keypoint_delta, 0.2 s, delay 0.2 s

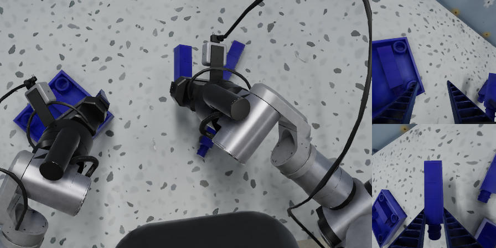R -4 904 242, -38 78 50, 90 43 1, 30. L -199 889 205, 4 73 68, 79 -44 43, 53. Camera 1012, 0 99 17, 100 0 0

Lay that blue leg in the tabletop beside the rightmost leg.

R439505497446464460406468471 L492482506574447495580488525
